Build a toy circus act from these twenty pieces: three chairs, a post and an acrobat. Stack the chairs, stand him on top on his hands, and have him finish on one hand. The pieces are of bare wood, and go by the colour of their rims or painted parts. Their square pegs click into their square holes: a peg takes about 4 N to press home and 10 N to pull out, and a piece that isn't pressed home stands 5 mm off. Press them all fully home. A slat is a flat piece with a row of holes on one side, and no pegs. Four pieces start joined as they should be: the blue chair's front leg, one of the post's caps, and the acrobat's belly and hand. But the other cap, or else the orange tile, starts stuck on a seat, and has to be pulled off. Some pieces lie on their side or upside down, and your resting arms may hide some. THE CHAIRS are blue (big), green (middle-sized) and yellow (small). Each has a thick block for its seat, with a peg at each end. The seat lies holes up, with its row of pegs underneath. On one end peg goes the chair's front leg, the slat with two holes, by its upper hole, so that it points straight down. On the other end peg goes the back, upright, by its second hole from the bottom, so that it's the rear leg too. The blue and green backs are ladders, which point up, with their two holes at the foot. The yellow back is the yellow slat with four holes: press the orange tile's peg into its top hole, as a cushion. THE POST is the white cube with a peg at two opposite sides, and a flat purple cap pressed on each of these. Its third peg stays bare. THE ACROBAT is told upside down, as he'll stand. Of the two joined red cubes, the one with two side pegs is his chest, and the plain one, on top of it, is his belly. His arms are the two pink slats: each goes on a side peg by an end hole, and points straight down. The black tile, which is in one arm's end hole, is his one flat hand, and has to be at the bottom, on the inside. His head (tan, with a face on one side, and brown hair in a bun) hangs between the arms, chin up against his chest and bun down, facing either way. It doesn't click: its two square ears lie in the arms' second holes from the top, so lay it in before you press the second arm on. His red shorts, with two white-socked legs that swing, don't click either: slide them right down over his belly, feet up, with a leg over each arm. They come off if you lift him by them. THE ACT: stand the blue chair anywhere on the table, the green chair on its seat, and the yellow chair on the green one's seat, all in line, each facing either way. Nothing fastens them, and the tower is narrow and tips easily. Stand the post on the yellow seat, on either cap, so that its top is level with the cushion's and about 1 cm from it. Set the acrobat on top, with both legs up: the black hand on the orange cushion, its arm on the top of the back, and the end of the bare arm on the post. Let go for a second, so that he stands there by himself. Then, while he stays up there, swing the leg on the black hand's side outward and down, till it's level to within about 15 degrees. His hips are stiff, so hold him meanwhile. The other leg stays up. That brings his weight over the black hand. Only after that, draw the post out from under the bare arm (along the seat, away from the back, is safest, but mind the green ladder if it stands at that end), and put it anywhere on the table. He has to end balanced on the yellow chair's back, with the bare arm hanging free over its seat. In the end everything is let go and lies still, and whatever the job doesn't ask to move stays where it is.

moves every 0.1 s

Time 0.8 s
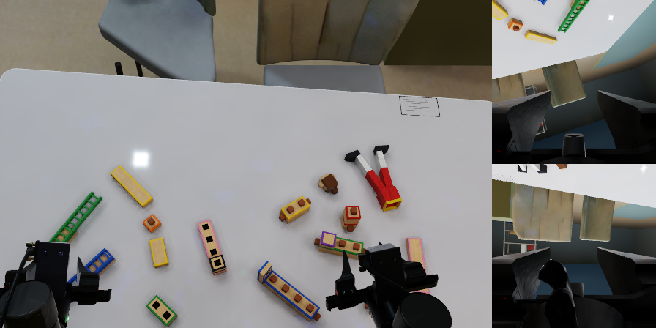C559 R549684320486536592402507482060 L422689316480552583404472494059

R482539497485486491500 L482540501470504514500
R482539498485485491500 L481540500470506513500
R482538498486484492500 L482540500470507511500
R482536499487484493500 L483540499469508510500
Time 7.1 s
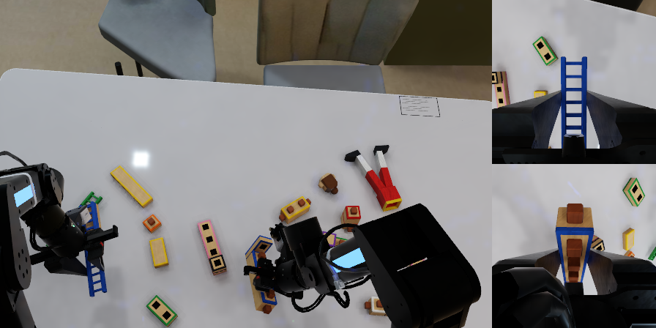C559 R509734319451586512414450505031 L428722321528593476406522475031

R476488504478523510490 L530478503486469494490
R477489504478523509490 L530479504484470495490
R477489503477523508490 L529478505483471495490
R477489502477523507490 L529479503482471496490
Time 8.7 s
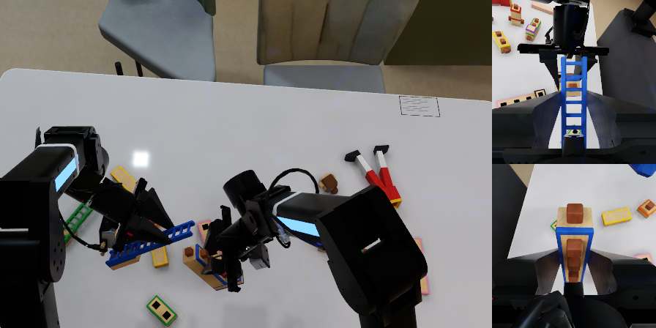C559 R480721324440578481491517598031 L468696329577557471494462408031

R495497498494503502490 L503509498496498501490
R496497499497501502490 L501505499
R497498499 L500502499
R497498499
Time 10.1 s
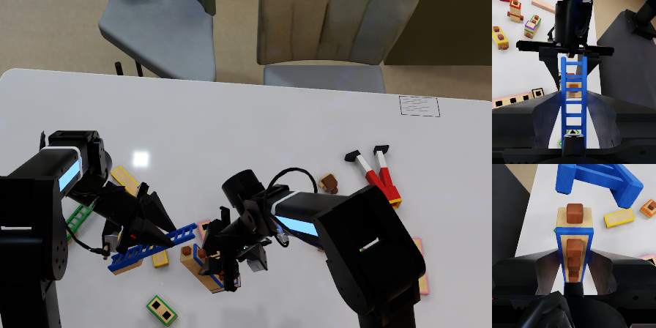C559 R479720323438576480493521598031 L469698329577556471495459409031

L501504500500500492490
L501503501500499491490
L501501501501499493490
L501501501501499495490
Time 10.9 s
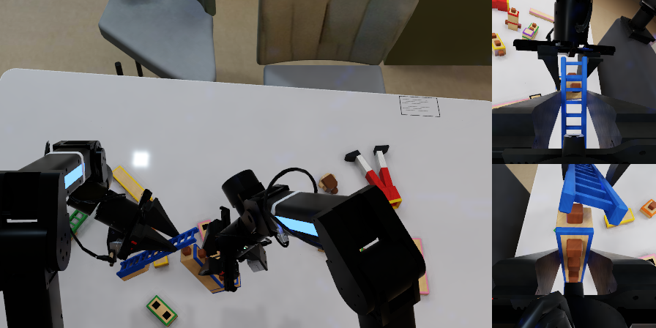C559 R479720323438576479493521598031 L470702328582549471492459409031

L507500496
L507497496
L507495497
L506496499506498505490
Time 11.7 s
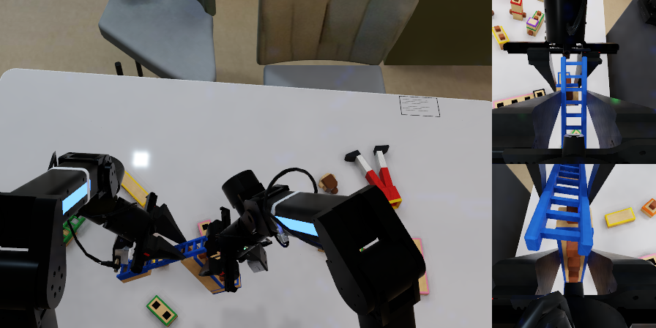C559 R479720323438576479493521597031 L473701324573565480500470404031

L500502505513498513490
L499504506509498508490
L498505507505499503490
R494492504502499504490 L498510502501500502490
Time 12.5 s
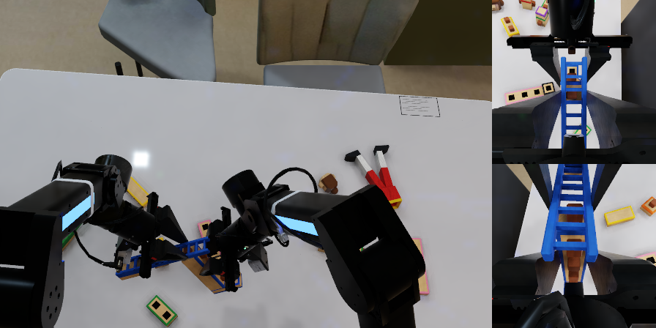C559 R480721323439577479493521598031 L474704325567573487506477403031

R488486505503499507490 L497507497501497507490
R488485506503499508490 L496507497504496501490
R487485506503499508490 L497507498502501496490
R487485506503499508490 L497506499500508494490
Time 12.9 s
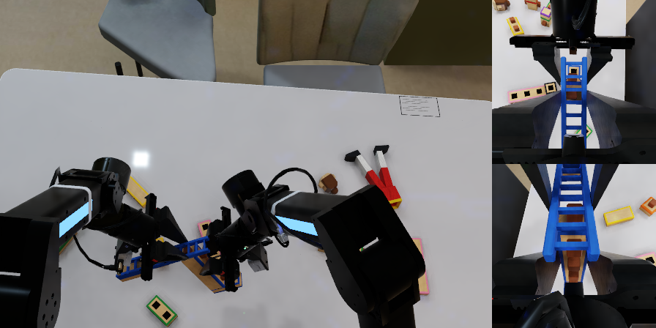C559 R479721324439577480494520598031 L474704325569572490507479402031

R489486504502499507490 L498506498497510499490
R490487502501498507490 L498507496496510505490
R491488500501498506490 L498508495499504508490
R492490499500498506490 L498510493502498507490
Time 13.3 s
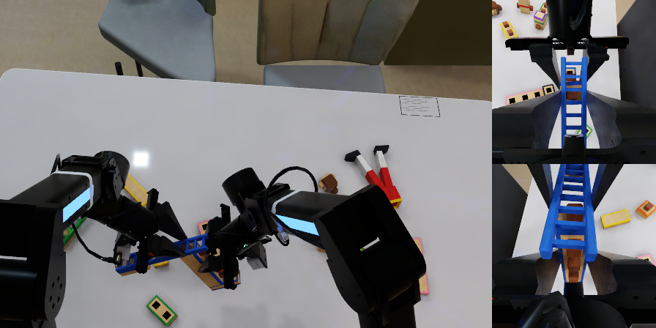C559 R479720324438576481494520598031 L474703326569570485502477403031

R494494498500499504490 L497507496502498506490
R497498498500499502490 L497505498501500505490
R500501497499499500490 L497504499501501504490
R502504495498499498490 L496503499501501504490
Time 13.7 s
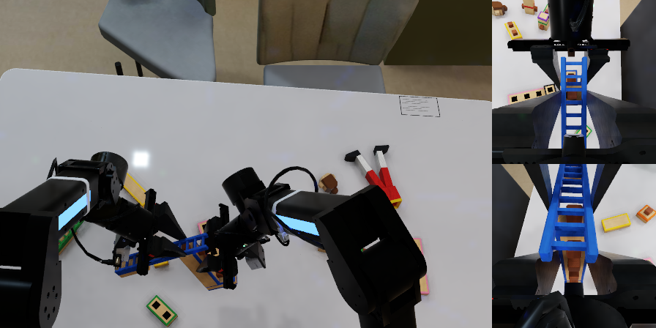C559 R478719324436574480493520598031 L473702326569571488505478403031

R504507495498500497490 L496501501502501503490
R507510494498500495490 L496500501502502503490
R507511494498500495490 L498501501502502503490
R508511495498500494490 L498503501502502502490
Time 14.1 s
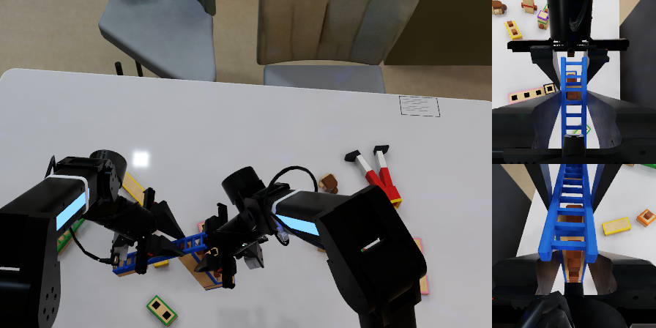C559 R477718324434573480492520598031 L473701326568572487505477403031

R509512495498500493490 L499503501502501502490
R509512495498501493490 L499503501502501502490
R510513494498501493490 L499504501502501502490
R509513495498500493490 L499504501502501502490
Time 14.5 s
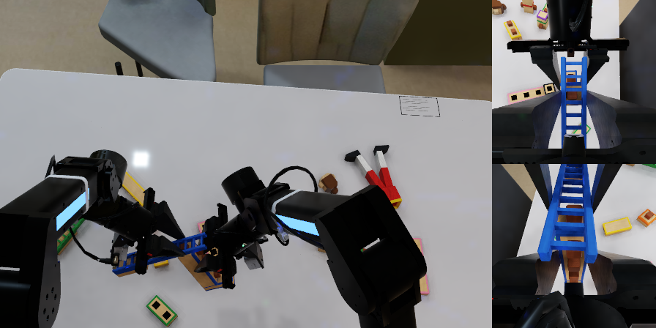C559 R477718324435573479492520598031 L473701326568572487505477403031

R509512496499500494490 L499503502502501502490
R508510497499501494490 L499502502
R507509497499501495490 L498502501
R507508499499501496490 L499500501
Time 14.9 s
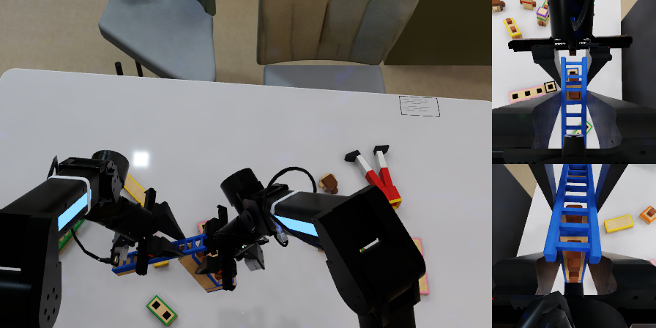C559 R477719323436574479492521598031 L473702326567573487504479402031

R506507499500501496490
R506506499500501496490
R506506500500501497490 L501498500
R505504501 L501498500
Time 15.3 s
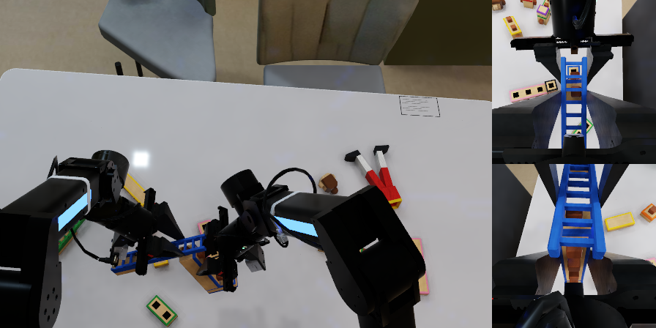C559 R478719323437575479492520598031 L472702326566574487504479402031

R503503501 L501498500
R502502501 L501498500
R502501501 L501498500
R501501500
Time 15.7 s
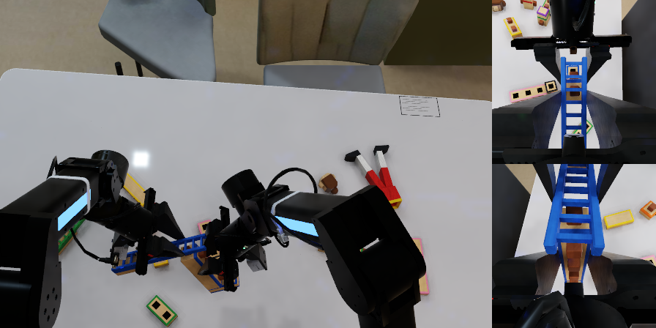C559 R479720323438576480493520598031 L473702326566574487504479402031

hold
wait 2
R500500500500500500516
R500500500500500500516
R500500500500500500513
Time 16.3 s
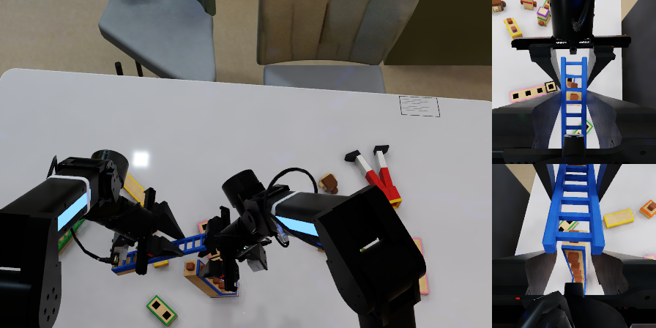C559 R479720323438576480493520598044 L473702326567574487504479402031

hold
hold
hold
hold
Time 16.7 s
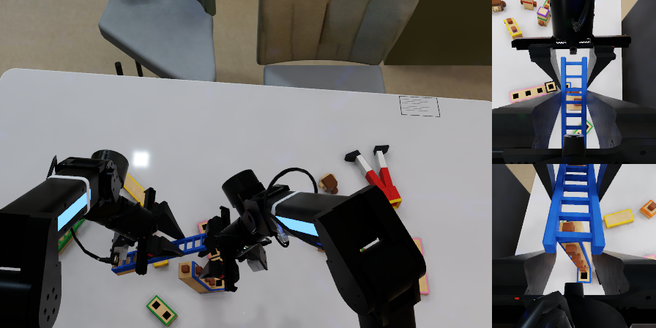C559 R479720323438576480493520598045 L473702326567573487504479402031

hold
hold
hold
hold
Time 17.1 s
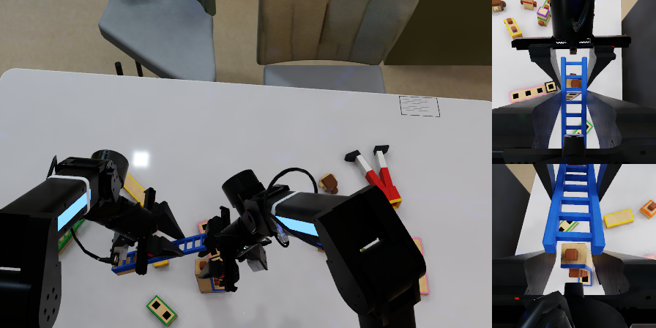C559 R479720323438576480493520598045 L473702326567573487504479402031

hold
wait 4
R500500500500500500460
R500500500500500500460
R500500500500500500468
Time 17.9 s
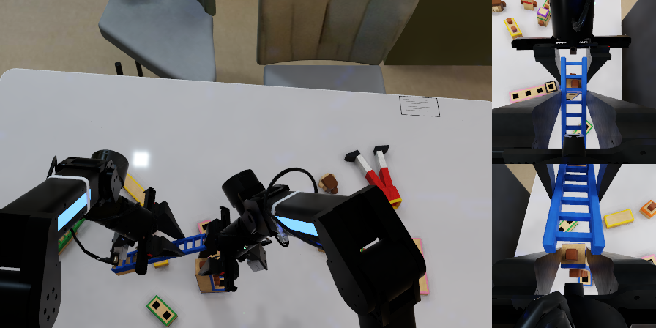C559 R479720323438576480493520598032 L473702326567573487504479402031

R500500500500500500468
R500500500500500500468
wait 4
R494493504501500503490 L502508496501500501490
R489486507503499506490 L503514492501500503490
R490487505502499506490 L503511494501500503490
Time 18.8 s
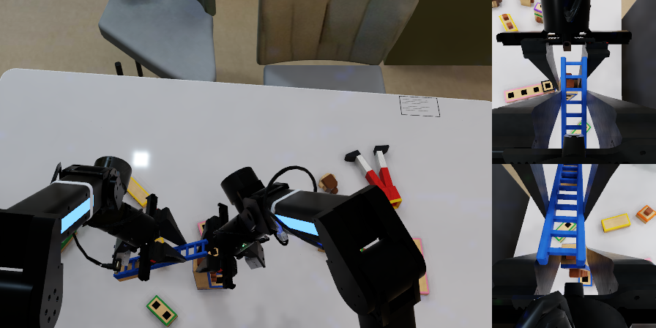C559 R478719324437575480492519598032 L473705324566574487505478402031

R494491502501499504490 L501504499501499506490
R496493502502500503490 L501502499499498509490
R497494502 L500501498501496506490
R497494502 L499501498504494502490
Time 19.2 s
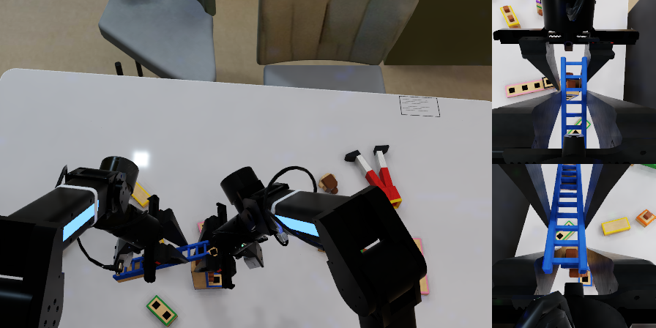C559 R477718324435574480491519598032 L474705324561578489508480402031

R497495502 L499502499504496497490
R498496502 L499502500503499495490
R498497502 L499502500501503493490
L499502500500507493490
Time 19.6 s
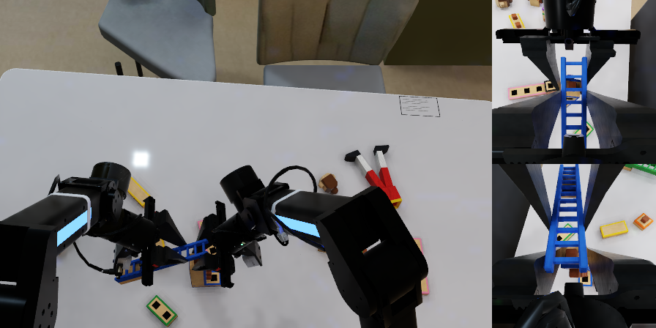C559 R476717325434573481491517598032 L473705324567574493509483402031

L500501499498509495490
L500500499497510497490
L501500498496508500490
L501500498496506503490
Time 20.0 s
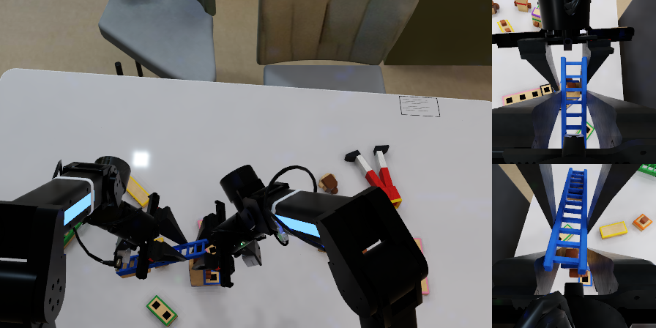C559 R476716325434572481491517598032 L473705325568571484499479402031

L501501497497502507490
L500502497498499509490
L499502497500494509490
L499501497503492508490
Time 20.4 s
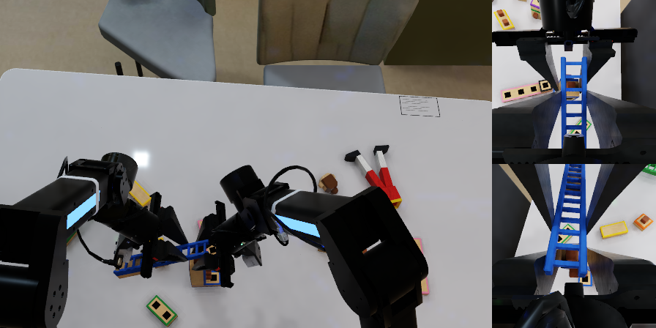C559 R476716325434573481491518598032 L474705325562577485504478403031

L499502498503496501490
L499502499502500495490
R502503499499500499490 L499498500501501495490
R504506497498500497490 L499495501501501497490
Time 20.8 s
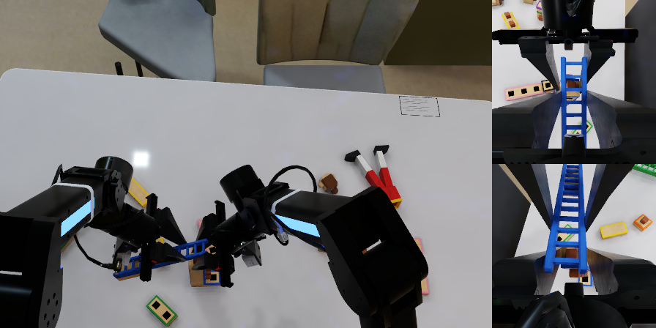C559 R476716325434572481491517598032 L473705325565575489506480402031

R506508496498500496490 L500493502
R507510496498500496490 L500492502
R508511495498500496490 L499492502502500499490
R508511494497500495490 L499492502
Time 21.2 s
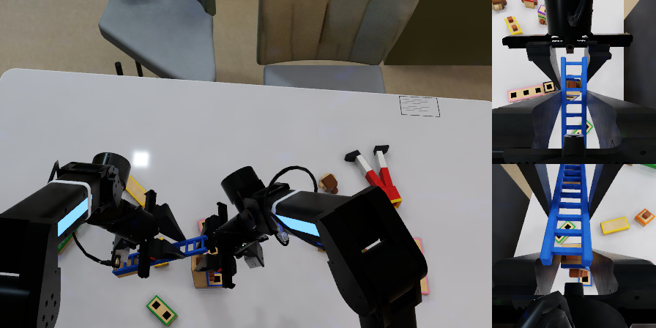C559 R477718324435574481492518598032 L473703325566575489506480402031

R506509495498500496490 L500494502
R504507496498500497490 L500497501
R503505497 L500498501
R503505497
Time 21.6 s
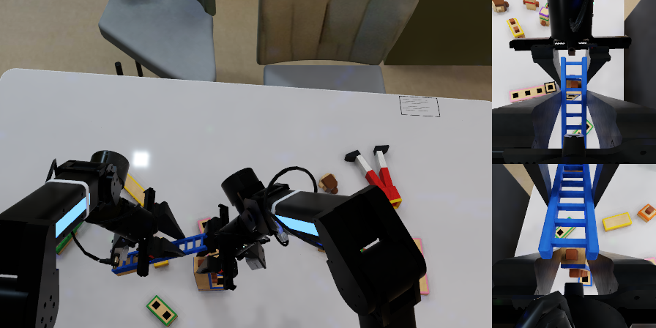C559 R478719324437575480492520598032 L473701326566574490506481402031

R503504497
R503504497
R502503498
R501503498
R501501499
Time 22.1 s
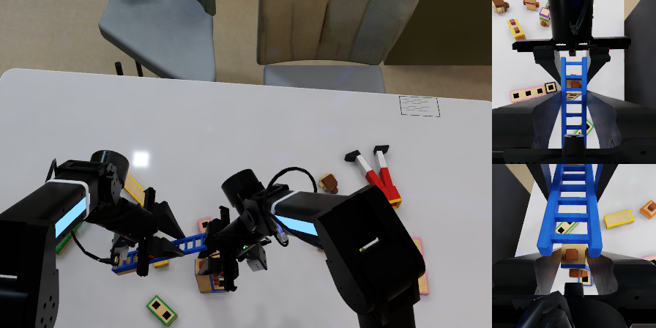C559 R479720323438576479493521598032 L473701326566574490505482402031

hold
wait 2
L500497500
L500495499
L500494499
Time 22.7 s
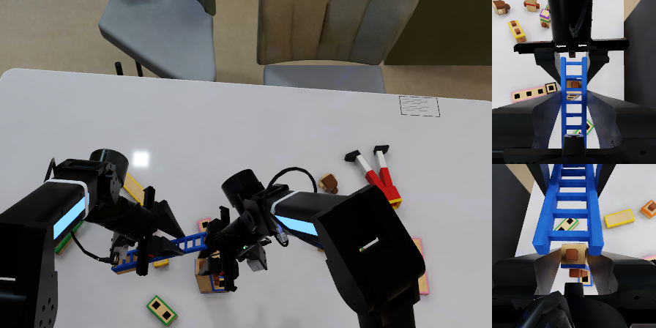C559 R479720323438576479493521598032 L473700326566575490505482402031

L500496499
L499496499
L499496500
L500496500
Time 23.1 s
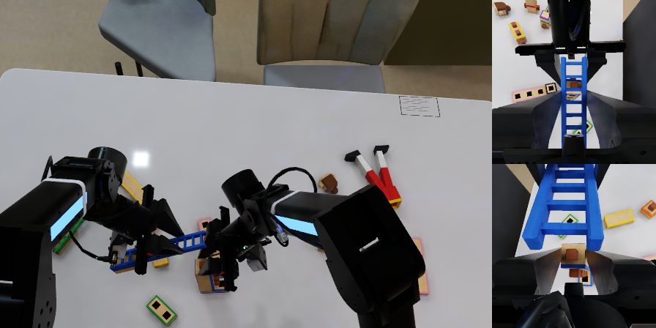C559 R479720323438576479493521598032 L473698326566574490505482402031

L500497499
L500498499
hold
hold
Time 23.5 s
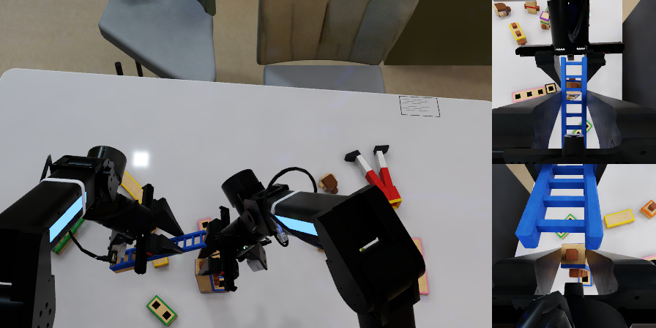C559 R479720323438576479493521598032 L473698326566574490506482402031

hold
L495506500500499502490
L490512500501499503490
L476528500504497506490
L465541500506496509490
L458548502507496511490
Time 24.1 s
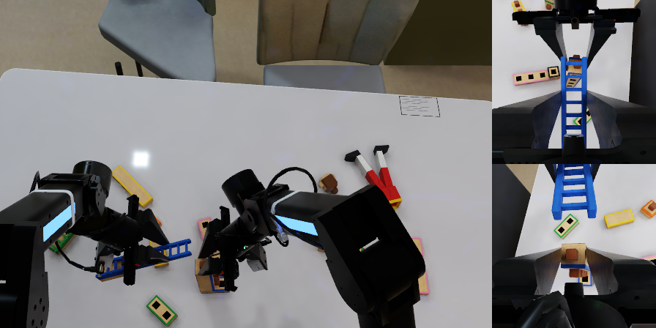C559 R479720323438576479493521598032 L463708325561579496511486402031

L458550503508496512490
L457551502508496512490
L457550502507496513490
L457550503507497513490
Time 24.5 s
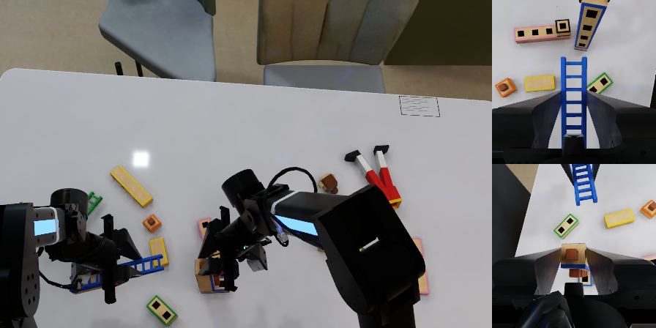C559 R479720323438576479493521598032 L448726324549587505519495402031

L457550502506497513490
L466546502505498510490
L476540502504498508490
L488529501502500505490
